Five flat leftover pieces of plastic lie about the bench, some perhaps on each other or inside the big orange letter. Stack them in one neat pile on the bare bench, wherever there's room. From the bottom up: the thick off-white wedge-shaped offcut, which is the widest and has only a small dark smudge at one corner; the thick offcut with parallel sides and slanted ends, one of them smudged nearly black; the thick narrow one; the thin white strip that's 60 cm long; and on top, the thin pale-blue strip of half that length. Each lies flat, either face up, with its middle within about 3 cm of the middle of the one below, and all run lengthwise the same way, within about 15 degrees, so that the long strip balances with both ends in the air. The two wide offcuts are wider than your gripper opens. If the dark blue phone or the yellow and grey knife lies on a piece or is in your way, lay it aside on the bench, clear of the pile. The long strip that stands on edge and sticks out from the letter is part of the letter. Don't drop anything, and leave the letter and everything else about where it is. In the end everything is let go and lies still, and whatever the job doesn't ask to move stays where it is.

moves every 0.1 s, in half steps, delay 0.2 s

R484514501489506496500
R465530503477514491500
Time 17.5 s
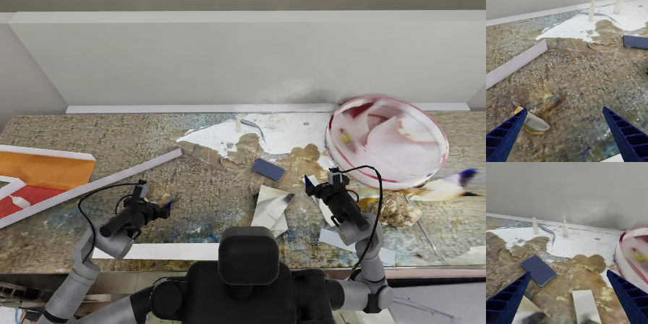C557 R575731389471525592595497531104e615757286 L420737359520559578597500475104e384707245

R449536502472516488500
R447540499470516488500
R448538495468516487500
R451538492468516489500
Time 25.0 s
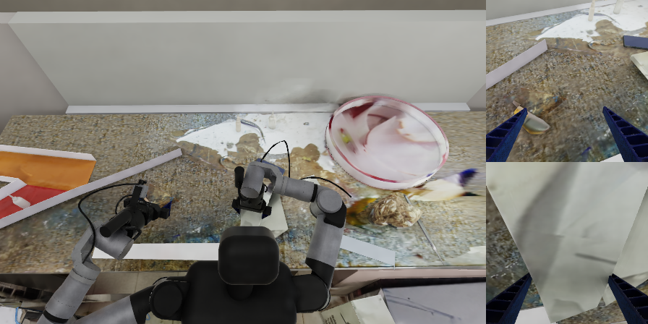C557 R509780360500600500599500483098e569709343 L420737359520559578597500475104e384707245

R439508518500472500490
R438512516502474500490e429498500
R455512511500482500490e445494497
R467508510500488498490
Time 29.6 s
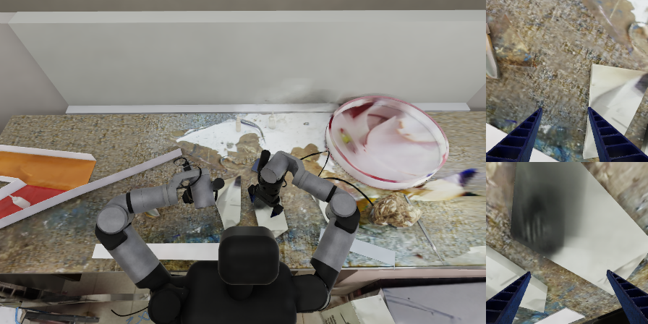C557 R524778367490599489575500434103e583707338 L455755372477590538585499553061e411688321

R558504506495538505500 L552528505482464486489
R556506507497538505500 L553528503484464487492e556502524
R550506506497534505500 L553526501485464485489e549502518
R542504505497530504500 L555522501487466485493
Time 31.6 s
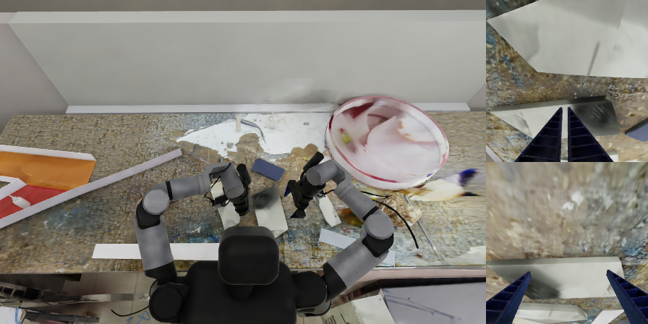C557 R551780371474597495518500402103e607707320 L506777365519598502492500600009e432697335

L511508496501492496500
L511508494501494496500
L505504497
L504504499500498498491
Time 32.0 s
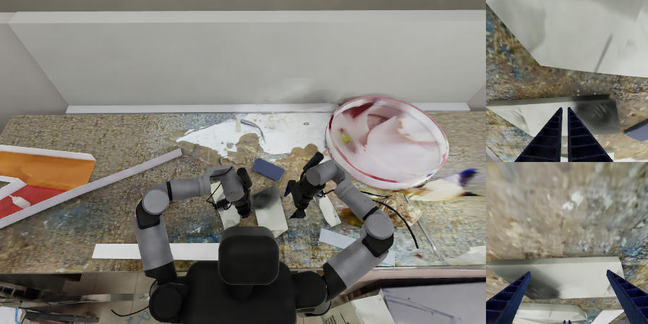C557 R551780371474597495517500402103e607707320 L509779364522597503486500599009e432697335

L506504499501496496491
L507506497501494496500
L507506497502494498500
L506506499502496498500
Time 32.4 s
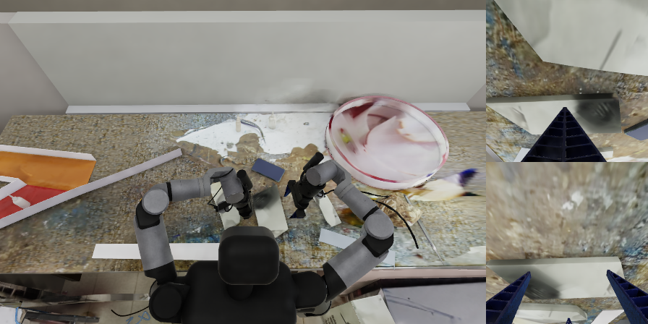C557 R551780371474597495517500402103e607707320 L511779364525597504483500599000e432698335

L504502499
hold
hold
hold
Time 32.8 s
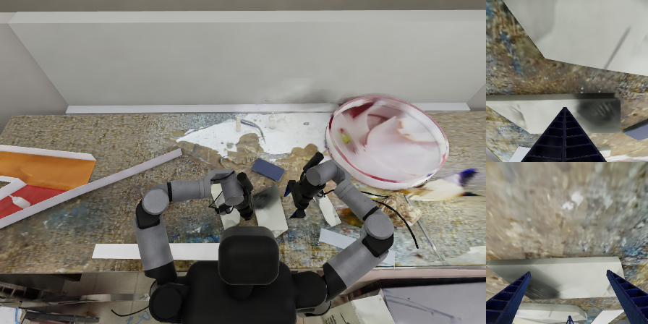C557 R551780371474597495517500402103e607707320 L512780363526597505480500598000e432697335

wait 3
R500508500 L500510500
R500516500 L500520500
R500520500 L498526498
R500520500 L501526496
R500522500 L501526496
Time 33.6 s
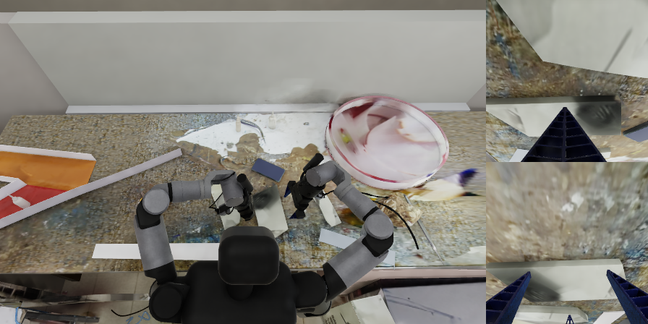C557 R551782371474596495517500401103e607707320 L512782364526596506480499598000e432698336

R500522498 L501526496
R500520498 L498526498
R500520500 L498524498
R498520500 L498516498
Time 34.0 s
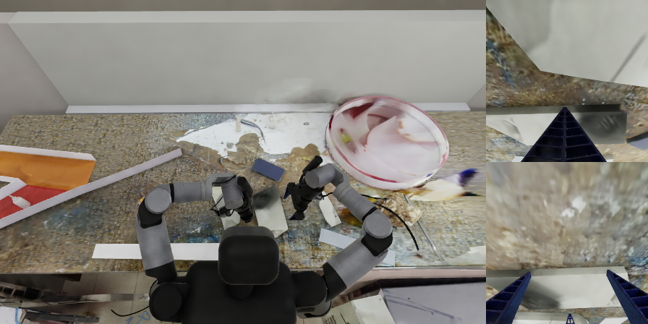C557 R552786371474596495517500401103e607708320 L512786363526596506480499598000e432700336

R498520500 L500506498
R488512498 L512502500
R478504496 L522500502
R474498497 L525498505
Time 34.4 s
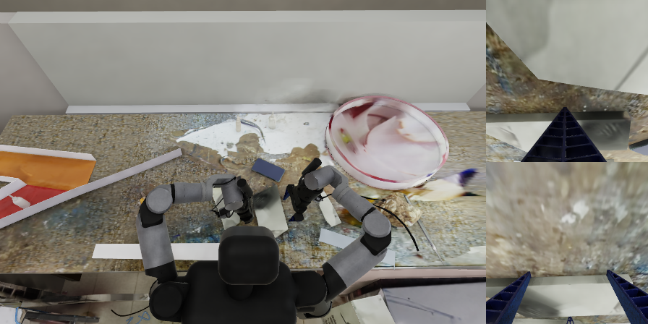C557 R551790370474596495517499401103e607710321 L512789363525597506480499598000e433701337

R478496498 L524496505
R480498498 L522496502
R474496497 L526494501
R476476497 L524474501
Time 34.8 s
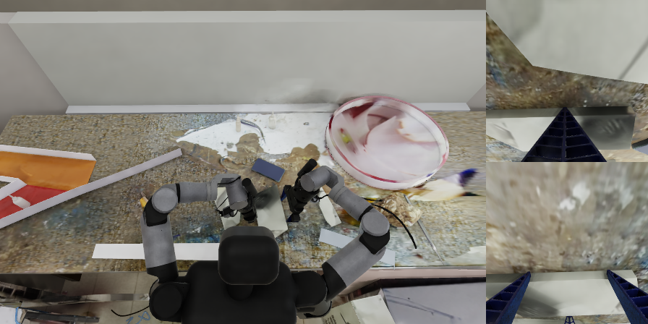C557 R548790370475597495517499401103e606710322 L515790364524597506480499598000e436702338

R476456495 L525452499
R478444498 L524438501
R480442500 L526436503501500494500
R478462499 L524456503502500492500
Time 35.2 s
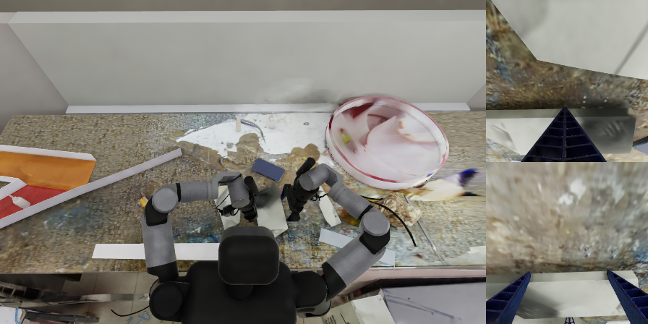C557 R548786370477597495516499401103e605708322 L515786364522597505480500598000e437702338

R478480498 L524474503502500492500
R478490496 L525484499500502492500
R478490496 L525484499500502492500
R478492496 L525484499502500492500
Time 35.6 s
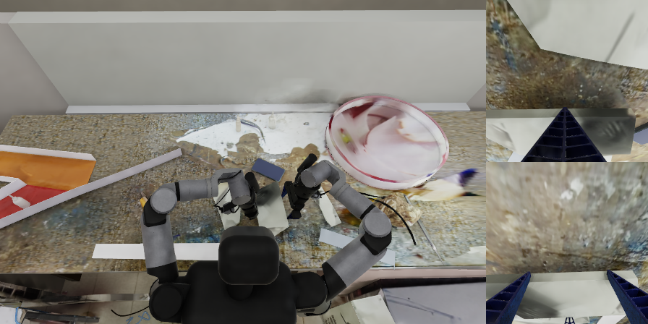C557 R548781370477597495516499401103e605706322 L515781365521598505479499598000e437700337

R478492496 L525484499502500492500
R478490496 L523484499502502492500
R478490496 L523486499502502492500
R478492496 L524486501502502492500
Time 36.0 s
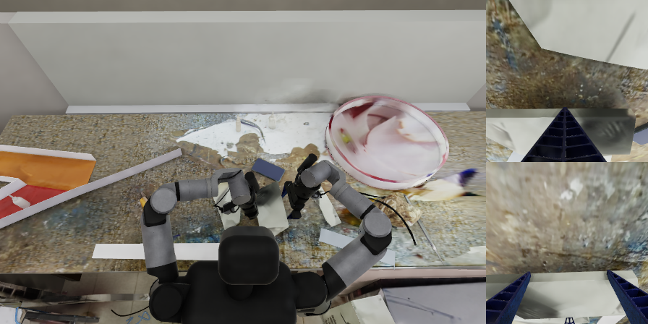C557 R548781370477597495516499401103e605706322 L515781364521598505479500598000e437700337

R478492498 L524486501502502492500
R478492498 L524486501502502492500
R456492503501494504500 L503486507502500492500
R434492511501494504500 L482486510502498492500
R419490516501492504500 L466486515502496492500
R417490518501492506500 L464488517502496492500
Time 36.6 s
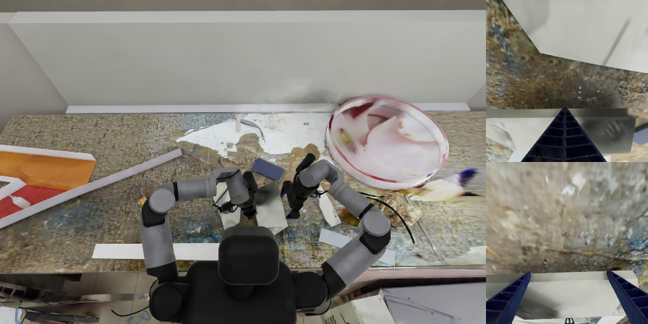C557 R545781371477597495517499401103e604707323 L512781365522598505479500598000e435700337

R415490517501492506500 L462488517501498494500
R415492517499494504500 L462488517501498494500
R413492515499492504500 L460488516502496492500
R413490515501492506500 L462488517502496492500
